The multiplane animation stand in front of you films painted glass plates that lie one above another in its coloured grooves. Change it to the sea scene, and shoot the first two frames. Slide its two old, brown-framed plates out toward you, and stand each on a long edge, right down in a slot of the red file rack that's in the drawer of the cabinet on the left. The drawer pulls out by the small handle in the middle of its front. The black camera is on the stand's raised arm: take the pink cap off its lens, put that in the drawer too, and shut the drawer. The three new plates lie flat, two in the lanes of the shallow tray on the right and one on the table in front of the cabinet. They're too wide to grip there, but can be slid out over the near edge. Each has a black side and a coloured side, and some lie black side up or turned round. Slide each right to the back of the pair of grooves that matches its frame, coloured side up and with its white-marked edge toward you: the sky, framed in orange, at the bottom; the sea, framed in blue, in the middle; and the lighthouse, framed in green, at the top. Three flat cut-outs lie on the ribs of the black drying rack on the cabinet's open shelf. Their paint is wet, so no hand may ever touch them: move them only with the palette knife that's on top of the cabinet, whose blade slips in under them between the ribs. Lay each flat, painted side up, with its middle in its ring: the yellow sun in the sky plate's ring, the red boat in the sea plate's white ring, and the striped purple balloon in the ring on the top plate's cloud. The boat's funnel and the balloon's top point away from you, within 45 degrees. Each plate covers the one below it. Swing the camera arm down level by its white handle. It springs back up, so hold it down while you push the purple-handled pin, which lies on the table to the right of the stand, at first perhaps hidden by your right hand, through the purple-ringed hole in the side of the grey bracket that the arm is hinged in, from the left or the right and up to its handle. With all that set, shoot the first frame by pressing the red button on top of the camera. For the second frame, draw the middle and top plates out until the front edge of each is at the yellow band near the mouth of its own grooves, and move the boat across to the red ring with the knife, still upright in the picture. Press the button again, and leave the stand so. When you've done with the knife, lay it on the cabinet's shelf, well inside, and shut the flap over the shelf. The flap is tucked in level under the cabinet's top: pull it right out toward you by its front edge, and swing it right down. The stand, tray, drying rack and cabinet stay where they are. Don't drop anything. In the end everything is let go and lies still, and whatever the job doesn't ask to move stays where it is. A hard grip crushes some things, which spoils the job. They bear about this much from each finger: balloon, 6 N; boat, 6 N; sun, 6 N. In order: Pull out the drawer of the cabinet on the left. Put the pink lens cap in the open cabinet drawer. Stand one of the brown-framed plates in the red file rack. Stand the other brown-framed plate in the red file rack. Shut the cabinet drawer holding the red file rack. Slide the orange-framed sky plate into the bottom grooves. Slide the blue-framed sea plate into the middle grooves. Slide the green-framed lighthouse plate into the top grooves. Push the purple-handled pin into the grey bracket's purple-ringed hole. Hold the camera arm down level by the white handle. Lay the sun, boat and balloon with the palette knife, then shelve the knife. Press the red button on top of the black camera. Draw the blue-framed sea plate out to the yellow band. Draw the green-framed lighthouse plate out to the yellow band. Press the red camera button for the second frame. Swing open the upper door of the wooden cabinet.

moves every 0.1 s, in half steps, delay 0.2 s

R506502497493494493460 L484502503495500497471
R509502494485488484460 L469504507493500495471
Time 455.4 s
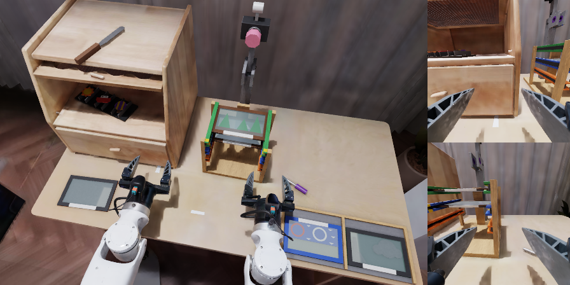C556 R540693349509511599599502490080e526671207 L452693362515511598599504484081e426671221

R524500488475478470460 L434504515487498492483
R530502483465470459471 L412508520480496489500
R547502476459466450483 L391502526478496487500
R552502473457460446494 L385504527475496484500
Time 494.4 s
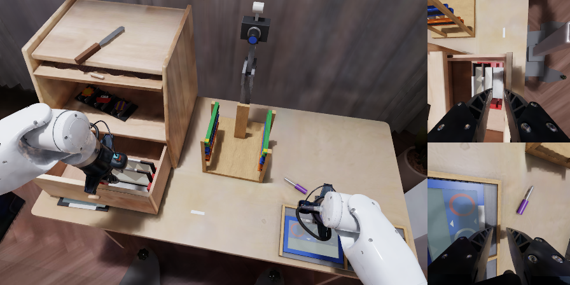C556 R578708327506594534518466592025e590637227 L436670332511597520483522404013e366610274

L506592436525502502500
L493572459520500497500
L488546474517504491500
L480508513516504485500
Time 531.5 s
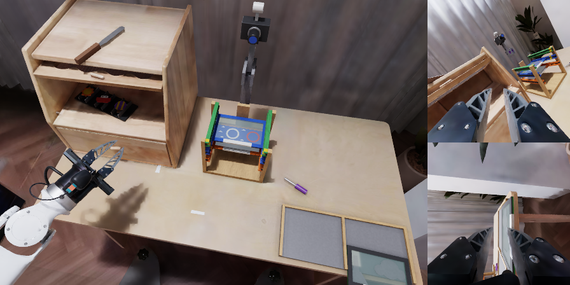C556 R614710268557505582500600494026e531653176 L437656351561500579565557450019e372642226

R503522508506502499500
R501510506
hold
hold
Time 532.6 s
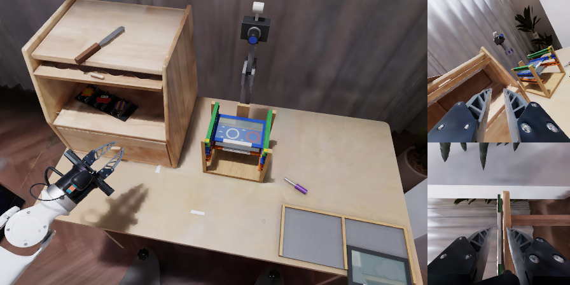C556 R614716273562500579499600500026e531660184 L438656350561500579565557450019e371641225

R502500510500500498474
R500502500500500500487
R500500500500500500495
R500500500500500500495
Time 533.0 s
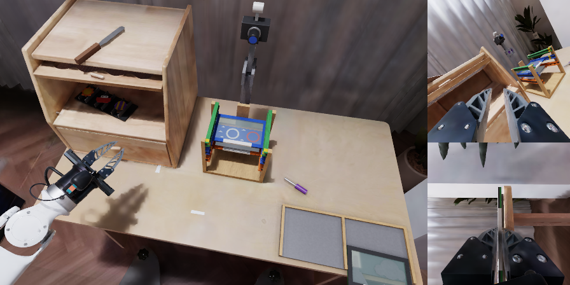C556 R615716276562500579500600500006e531661186 L438656350561500579565557450019e371641225

R500500500500500500495
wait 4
R500480500
R500458500
R487438508494496487495
R474434516488492476495
R449434535479486457495
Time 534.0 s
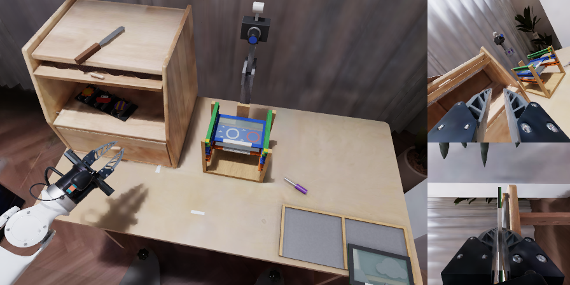C556 R613708278560500580506600496006e530659182 L438656350561500579565557450019e371641225

R431436548472480442495
R415430561467474432495
R409424565463472425495
R403422566465472423495e516470471
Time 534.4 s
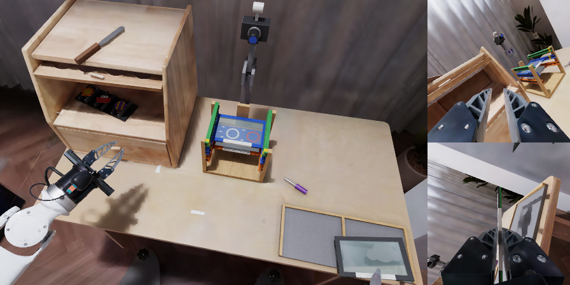C556 R601697287548496587543588480006e530654177 L438656350561500579565557450019e371641225

R405424564465472425495e518470475
R408430560470474426495
R408434558475474423495
R405448554482474424495
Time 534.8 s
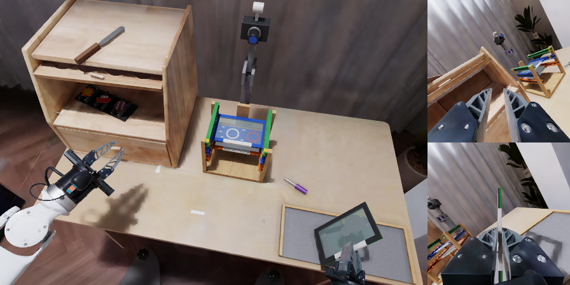C556 R580682301526500597590536476006e535649172 L438656350561500579565557450019e371641225

R405454550483472424495
R402466546487472421495
R402468546493470420495
R400478543497468419495
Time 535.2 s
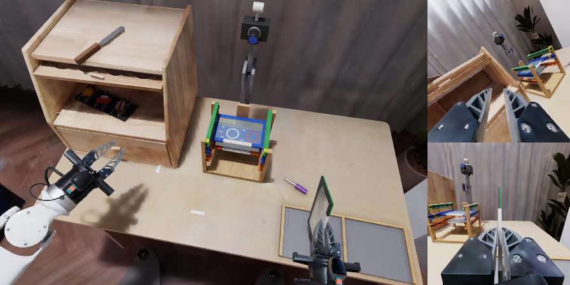C556 R560674311506503600597476495006e541648173 L438656350561500579565557450019e371641225

R397482541503466416495
R393490542505468416495
R391492542507468418495
R387492543511474421495
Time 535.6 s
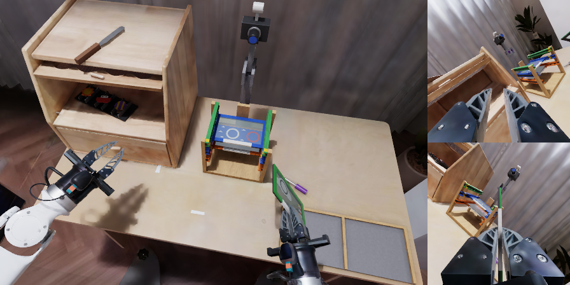C556 R542673318487506599569428513006e547651178 L438656350561500579565557450019e371641225

R388494545516478422495
R393496542521488440495
R405498540523496454495
R425502539519498468495
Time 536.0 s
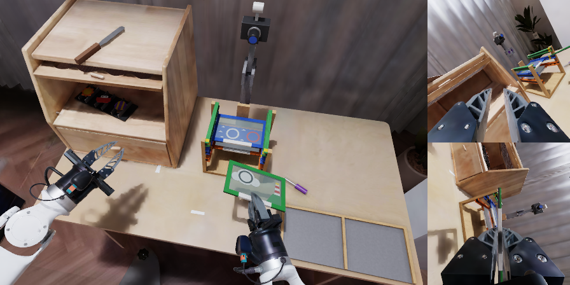C556 R518673328477506597514401509006e551658188 L438656350561500579565557450019e371641225

R445500537517498477495
R476498536510500488495
R494498535
R504496522
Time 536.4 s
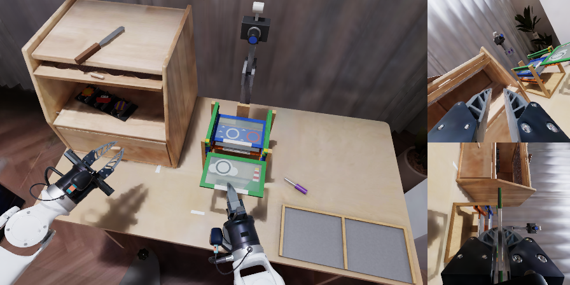C556 R509674335476500597500400500006e549664196 L438656350561500579565557450019e371641225

R501494508
hold
R500496502
R500496502
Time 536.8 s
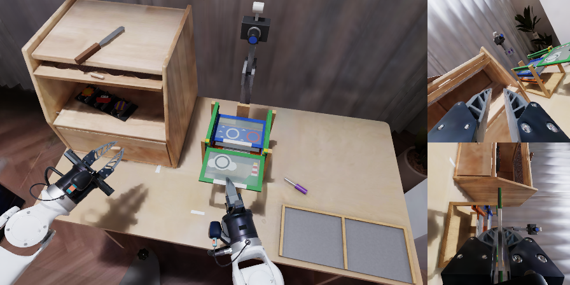C556 R509673337476500597500400500006e548665199 L438656350561500579565557450019e371641225

R500496502
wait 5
R499498504
R497498507
R500500512
R501502516
R503502516
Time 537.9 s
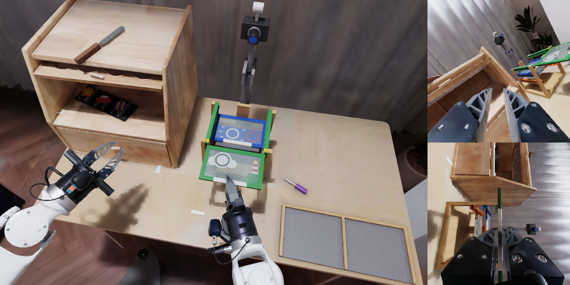C556 R509673338476500597500400500006e548666200 L438656350561500579565557450019e371641225

R503502516
R502500510
hold
hold
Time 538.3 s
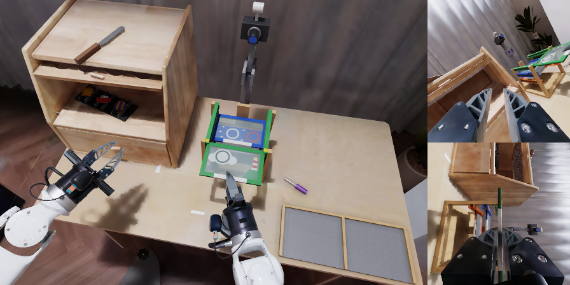C556 R510673341476500597500400500006e548667202 L438656350561500579565557450019e371641225

hold
R505502517
R508502537
R514500563
R517498578
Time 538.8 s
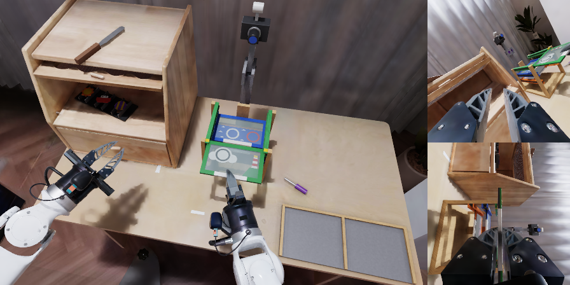C556 R510673344476500597500400500006e547668207 L438656350561500579565557450019e371641225

R518498586
R518500588
R520500588
R520500586
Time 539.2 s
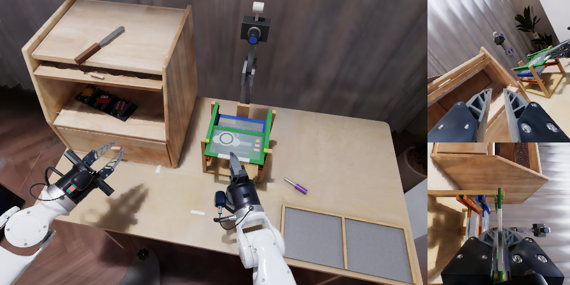C556 R513673361476500597500400500006e546671220 L438656350561500579565557450019e371641225

R515498568
R510500551
R507502531
R504502522
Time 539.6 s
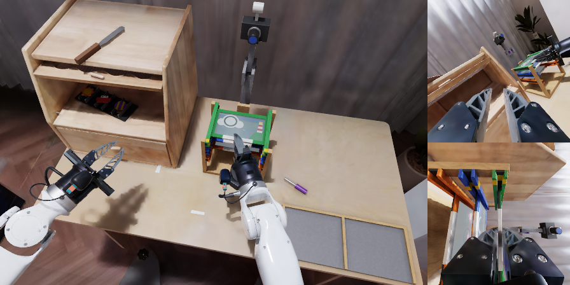C556 R517673375476500597500400500006e545671233 L438656350561500579565557450019e371641225

R502502512
R501500504
hold
hold
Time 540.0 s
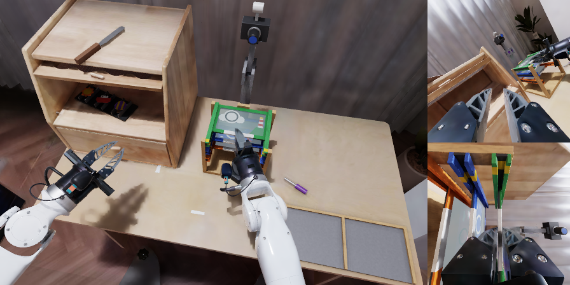C556 R517673377476500597500400500006e545671236 L438656350561500579565557450019e371641225

R500500502500502500515
R500500502500502500515
R500502500500500500512
R500504498
R500504498
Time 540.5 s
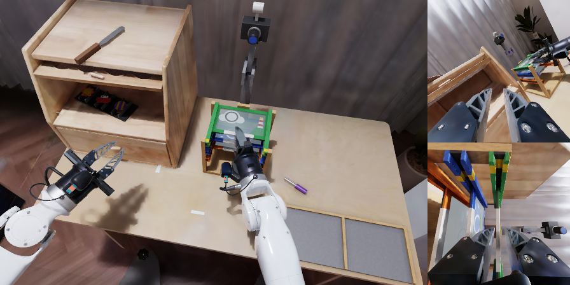C556 R517672378477499597500400499020e545671236 L438656350561500579565557450019e371641225

R500504500
hold
R494502479
R491500459
R494506436498498502500
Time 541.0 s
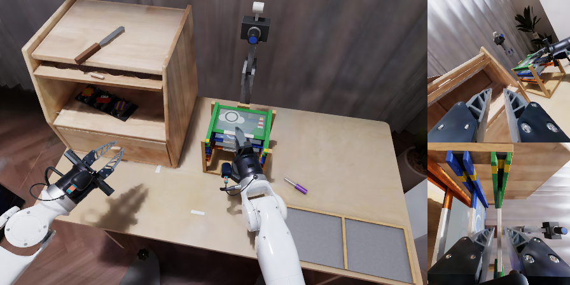C556 R517672376477499597500400499020e545671234 L438656350561500579565557450019e371641225

R500508423497498507500
R524516421493498517500
R544522424488496526500
R574536433478498540524
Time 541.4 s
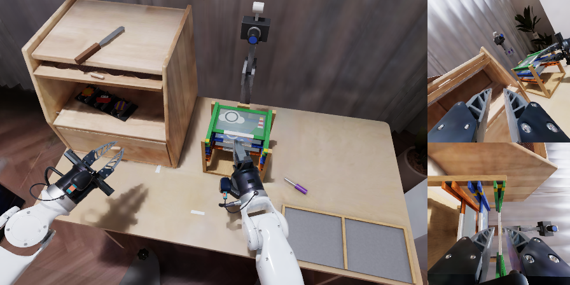C556 R518675360474501597510401503020e548670220 L438656350561500579565557450019e371641225

R591546438472500551524
R607552446465504556514
R614558453459504559500
R618558463455510558500
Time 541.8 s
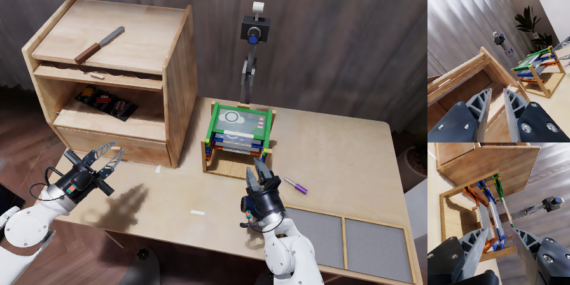C556 R533684350472510595542412522044e552667210 L438656350561500579565557450019e371641225

R622564468448516555500
R612562478441520550500
R608558489438522543500
R590542504441522534500
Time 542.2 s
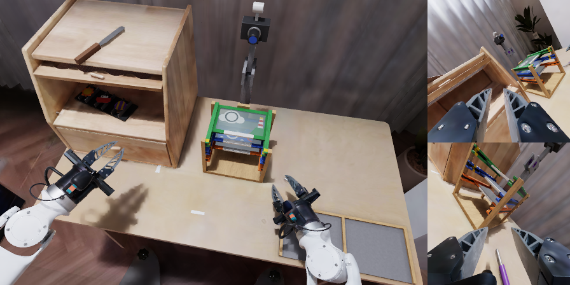C556 R555698342471535589576452544044e558664208 L438656350561500579565557450019e371641225

R581538509444522527500
R561528512455518522500
R550524510462516516500
R532518507473510510500
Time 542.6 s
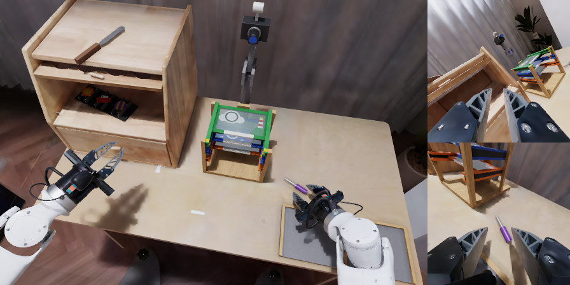C556 R571707342473563573589489543044e565662218 L438656350561500579565557450019e371641225

R521508507485506507500
R509504505492502503500
R505500503
hold
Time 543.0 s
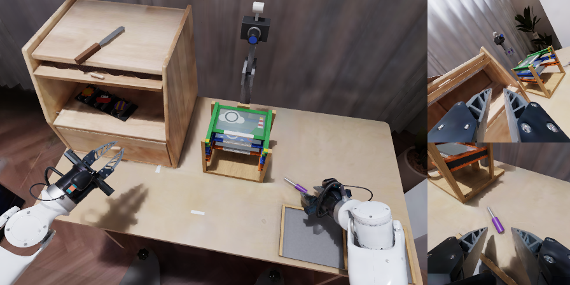C556 R576710343472571565592500539044e569661225 L438656350561500579565557450019e371641225

hold
hold
R500502502500490500500
R499504506500480500500
R500508512500464500500
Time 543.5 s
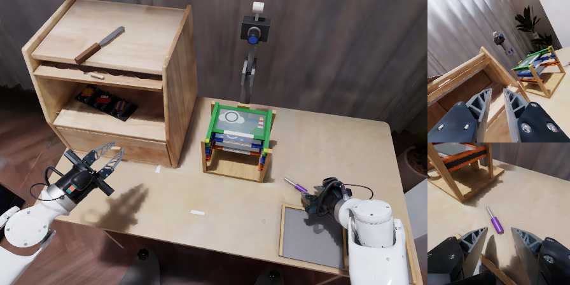C556 R575710343470571564591500542044e571659228 L438656350561500579565557450019e371641225

R498512514500452500500
R504514513500454498500
R502514514500456500500
R495518517500472500500
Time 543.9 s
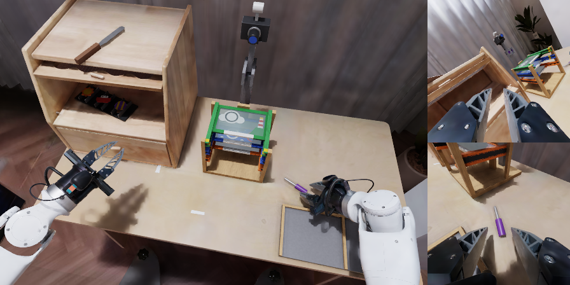C556 R574712345452570552573500568044e575654237 L438656350561500579565557450019e371641225

R490522524500488500500
R479526518500494500500
R480522515
R489512508500498500460
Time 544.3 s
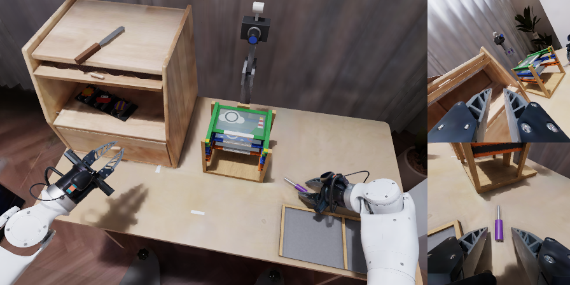C556 R572717349445571545563500577044e575651248 L438656350561500579565557450019e371641225

R494502503500498500460
R498498502500500500471
R498500502500500500486
R498500500500500500486
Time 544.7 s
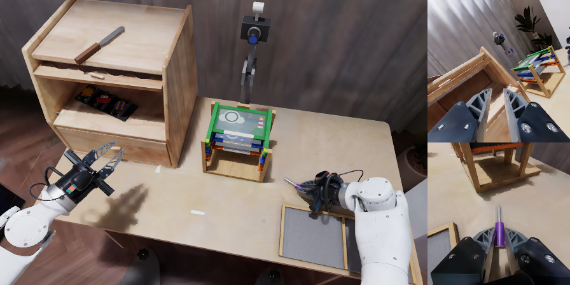C556 R571718349445571544563500578016e574651250 L438656350561500579565557450019e371641225

R498500500500500500486
hold
hold
hold
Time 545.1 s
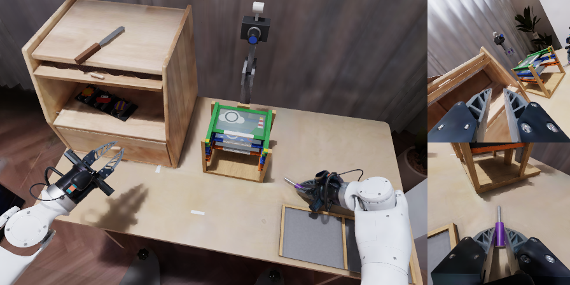C556 R571718349445571544563500578016e574651250 L438656350561500579565557450019e371641226

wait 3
R500476502 L513488508500496498528
R500454502 L525478516497494494528
R500414522508490499490 L553452530494494491516
R496392539512480498490 L570436543492492487500
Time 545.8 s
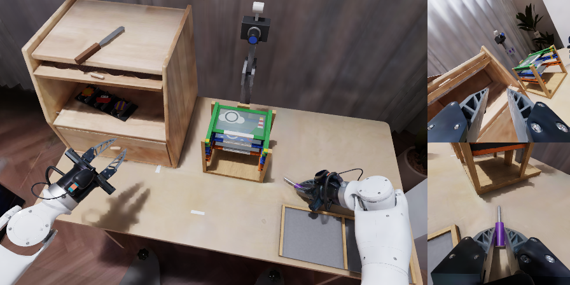C556 R571714350445571544563501578016e575650251 L440654352559500581567556451045e372643229

R493372568520470497490 L587418551493490485500
R491372582521464494490 L592416554492488485500
R484372590525464494490 L598412553491490483500
R483372592529468493490e482402600 L598414553493490483500
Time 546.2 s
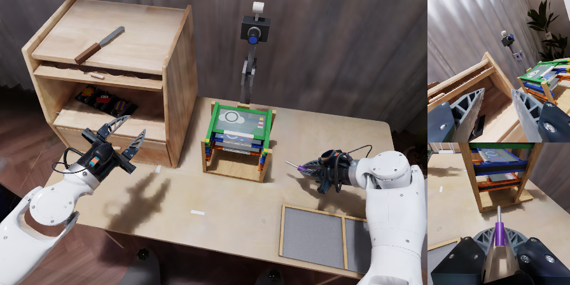C556 R568688362437567539543488590016e576639263 L456639365550502587577544454047e381653246

R478378591539474488490e487420569 L600420557493490483500
R476384591546478482490 L603428558495490483500
R462392591562486480490 L603432562497488480500
R453396595573492478490 L606440564497488480500
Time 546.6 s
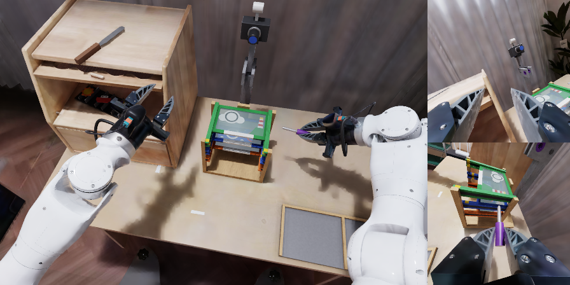C556 R564667379435562544525463590016e573629275 L473624375543501590585534459047e399661265

R454418576569494477490 L608446565499488480500
R454430566562498480490 L608452565499488480500
R450450551546498486490 L610460567501488480500
R441468536531496491490 L611462569503488479500
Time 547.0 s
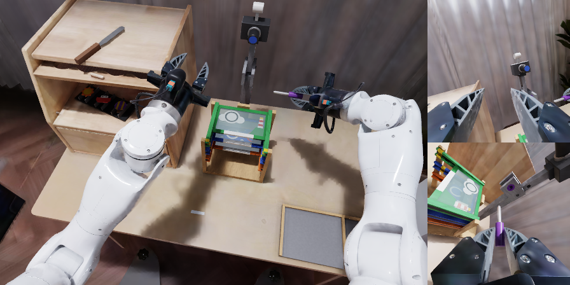C556 R555647398443541571513419557016e572631275 L497611390533495594593518469047e429659283

R449486521515498495490 L606472566503488481500
R455498509 L599472563503488481500
R476502504 L585478561502490486500
R490500500 L569480564500492488500
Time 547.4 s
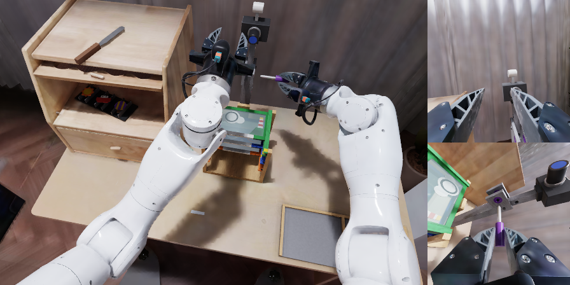C556 R545644402443535574510413549016e570634275 L518603403524487596597504477047e452648290

L544490570499494494500
L528494572
L512500559e510430535
L508500539e502444526
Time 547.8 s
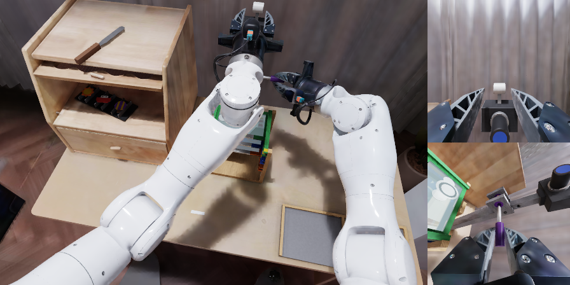C556 R544644402443535574510413549016e569634275 L527599416520486597598500480047e462634296

L503502520
L501502506
hold
hold
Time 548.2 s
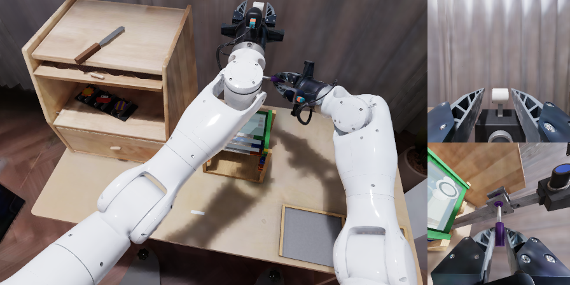C556 R545644402443535574510413549016e569634275 L527600420520486597598500480047e463627299

hold
L502498498500500500489
L501496494500500500489
L501496496500500500460
L502502498500500500463
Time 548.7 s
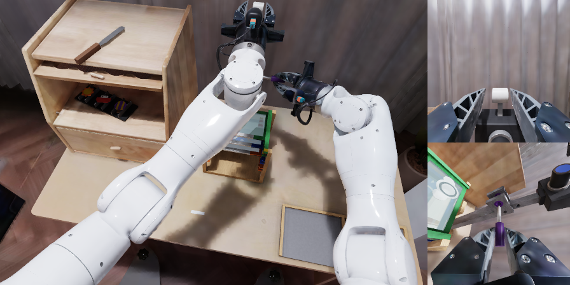C556 R545644402443535574510413549016e570634275 L527599420520486597598500480037e463627299

L500504500500500500475
L500504500500500500475
L500504500500500500475
L495504481498500500490
L492504463494500501490
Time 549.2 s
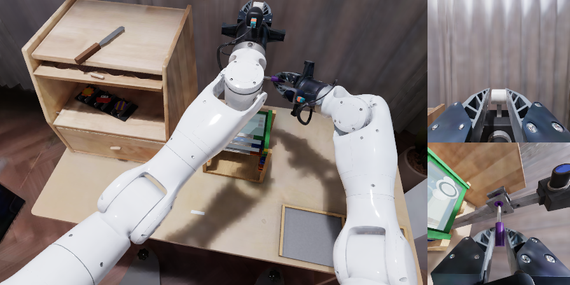C556 R545644402443535574510413549016e570634275 L527599419520486597598500480026e462629299

L488510437492500501490
L483516420490500502490e468564479
L481528410488500502490e465566473
L483536410488500502490
